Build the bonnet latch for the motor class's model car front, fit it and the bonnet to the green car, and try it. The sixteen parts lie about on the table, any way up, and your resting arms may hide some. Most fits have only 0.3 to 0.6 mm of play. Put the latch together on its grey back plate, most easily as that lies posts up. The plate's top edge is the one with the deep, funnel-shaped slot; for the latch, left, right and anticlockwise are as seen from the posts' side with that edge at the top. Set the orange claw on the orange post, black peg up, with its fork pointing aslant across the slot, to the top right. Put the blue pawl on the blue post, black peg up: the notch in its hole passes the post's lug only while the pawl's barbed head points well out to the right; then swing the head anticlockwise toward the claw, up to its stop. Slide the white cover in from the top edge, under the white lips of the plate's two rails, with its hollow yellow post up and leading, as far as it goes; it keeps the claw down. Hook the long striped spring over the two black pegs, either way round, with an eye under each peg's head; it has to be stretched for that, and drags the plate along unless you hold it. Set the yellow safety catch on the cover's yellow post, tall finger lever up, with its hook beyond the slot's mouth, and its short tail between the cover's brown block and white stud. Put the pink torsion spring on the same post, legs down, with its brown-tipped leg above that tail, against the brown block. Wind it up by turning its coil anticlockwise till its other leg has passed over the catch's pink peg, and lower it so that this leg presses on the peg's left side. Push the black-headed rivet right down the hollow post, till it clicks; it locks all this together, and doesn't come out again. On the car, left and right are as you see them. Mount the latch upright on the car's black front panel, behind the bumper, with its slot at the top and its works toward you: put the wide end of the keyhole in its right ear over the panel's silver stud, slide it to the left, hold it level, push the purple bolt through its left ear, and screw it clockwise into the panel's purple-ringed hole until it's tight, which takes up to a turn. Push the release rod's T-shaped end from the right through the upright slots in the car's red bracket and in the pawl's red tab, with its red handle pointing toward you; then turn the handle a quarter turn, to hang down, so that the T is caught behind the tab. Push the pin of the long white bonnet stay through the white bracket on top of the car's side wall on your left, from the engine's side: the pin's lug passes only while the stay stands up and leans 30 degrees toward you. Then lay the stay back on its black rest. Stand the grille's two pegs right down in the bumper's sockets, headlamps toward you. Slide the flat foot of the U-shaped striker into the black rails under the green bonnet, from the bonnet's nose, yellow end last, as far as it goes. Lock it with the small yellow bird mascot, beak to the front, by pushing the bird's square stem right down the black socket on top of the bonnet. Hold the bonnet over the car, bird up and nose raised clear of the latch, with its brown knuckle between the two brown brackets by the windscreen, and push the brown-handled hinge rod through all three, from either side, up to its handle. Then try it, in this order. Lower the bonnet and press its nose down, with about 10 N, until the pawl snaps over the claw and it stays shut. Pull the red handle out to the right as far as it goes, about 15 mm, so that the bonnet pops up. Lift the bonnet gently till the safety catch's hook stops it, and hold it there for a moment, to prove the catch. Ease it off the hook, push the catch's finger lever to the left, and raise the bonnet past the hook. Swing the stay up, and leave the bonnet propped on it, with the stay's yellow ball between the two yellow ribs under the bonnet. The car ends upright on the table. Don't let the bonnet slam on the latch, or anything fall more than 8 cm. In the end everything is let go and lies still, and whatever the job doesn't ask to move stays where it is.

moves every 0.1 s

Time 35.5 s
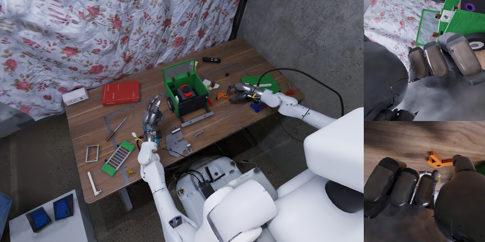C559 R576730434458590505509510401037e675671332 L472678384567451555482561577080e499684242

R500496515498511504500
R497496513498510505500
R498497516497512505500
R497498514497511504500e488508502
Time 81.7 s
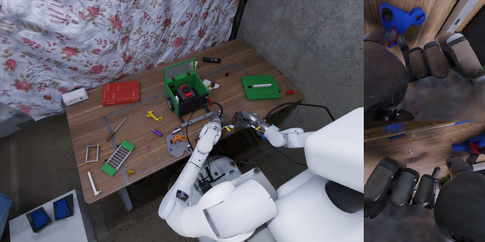C559 R575729384451587508478496402016e688659324 L557735376500600499505501600002e491683264

R531477516 L498472498
R535489520 L492462499502501500500
R531509516 L486459499503502500500
R531523512e508490488 L483460496502502500500
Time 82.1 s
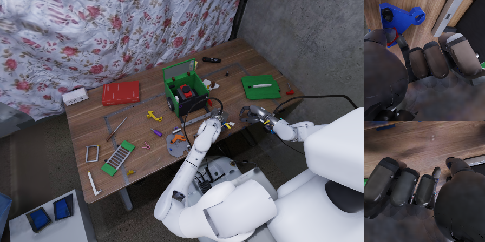C559 R585726390450586509479498402016e694647326 L555725373500600498507502600002e488681263

R521517507e505498487 L488472500
R511508502 L484476497503502500500
R503502500 L479475490502504500500
L473471490502504501500
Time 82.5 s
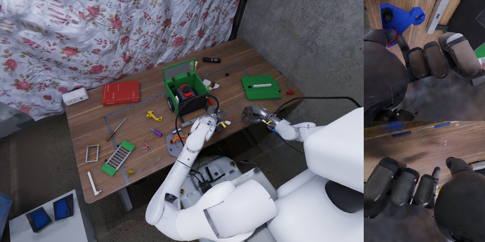C559 R590729392451587509478497402016e695647322 L548715369501600498512501599002e480676260

L482478495502502501500
Re500504493 L479481494502502501500
Re500505492 L475481487502504500500
R502501500 L468479486502504501500
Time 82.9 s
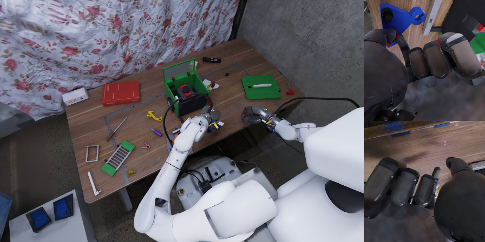C559 R590729392450586508479497402016e695648321 L541709365501600499516501599002e474670256

L479485492502503501500
L478488492502503500500
L474489485501505500500
L465489484501505501500
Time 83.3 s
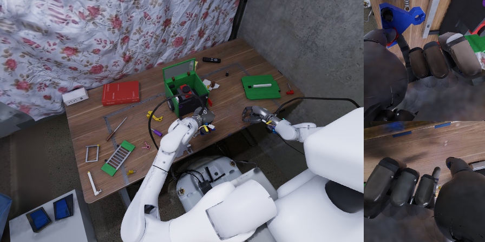C559 R590730392451587509478497402016e695648321 L530704358502600499523500597002e466660249

L476491490502503501500
L476496490501502501500
L474497484501505500500
L466498482501505501500
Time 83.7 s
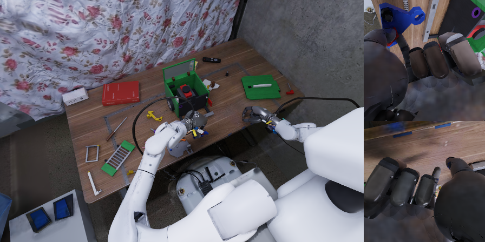C559 R590730392451587509478497402016e695648320 L520703352502600500529499596002e462650243

L476499489501503501500
Re500503495 L477503489501503501500
Re500503495 L474505485501505500500e502497489
L467508482500505501500e504502490
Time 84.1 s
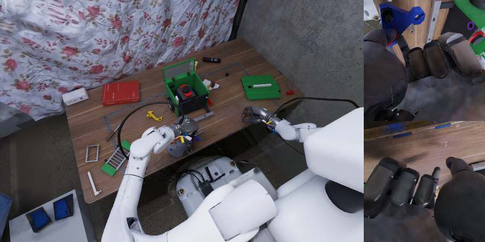C559 R590730392451587508478497402016e695648319 L509705346502600500535499594002e461645239

L479504490
L480507492501502500500
L477512487501504500500
L471517484501504500500e506511498
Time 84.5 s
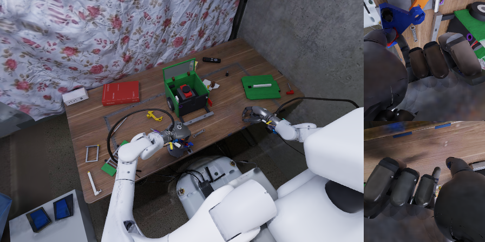C559 R590730392451587508478497402016e695648319 L501709341502600501539499592002e461645237

L481510490e506514500
L486514495501502500500
L487519495501503500500
L487521494
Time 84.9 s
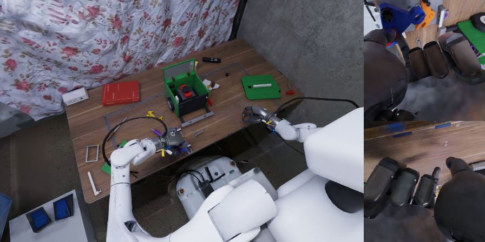C559 R590730392451587508478497402016e695648319 L493718336502600500543499590002e464650238

L490516496501502499500
L494509499
L497507502e496493502
L499508502e495491501
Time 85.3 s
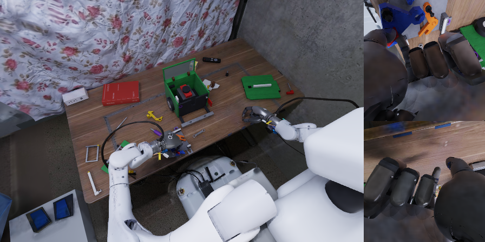C559 R590730392451587508478497402016e695648319 L491722335504600501544497590002e464652239

L498510499
L499507500
L499505502
L500504502
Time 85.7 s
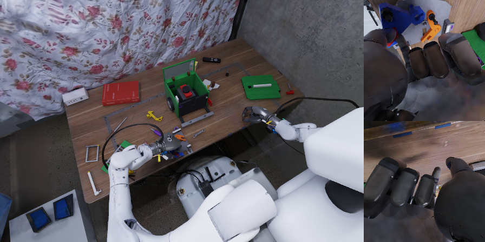C559 R590730392451587508478497402016e695648319 L490726334502600500544499590002e464651239

L501504502e497495502
L501504502e496494502
L499503501
hold
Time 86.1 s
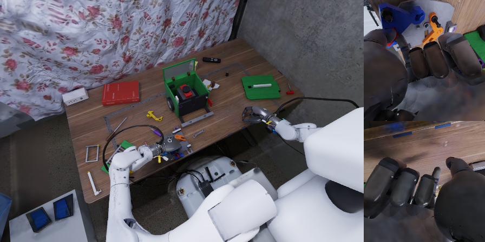C559 R590730392451587508478497402016e695648319 L490729334503600500544498590002e463650239

L500498503
L500497503
L500497503
L501498502
L501498502
L501498501
L500498501
L500498501
L500498501
L500498501
L500498501
L500498501
L500498501
L500499501
